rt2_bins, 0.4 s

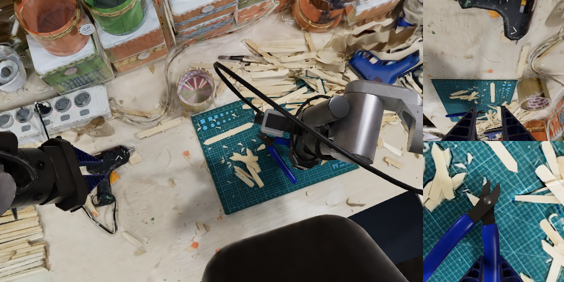R 308 -191 48, 17 26 -95, 84 -54 0, 15. L 347 180 176, 4 -44 -90, 100 9 0, 25. Camera 152 31 1119, 19 -6 -98, -30 -95 0

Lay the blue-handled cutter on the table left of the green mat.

0 128 128 131 128 128 128 255 126 141 136 128 128 128 191
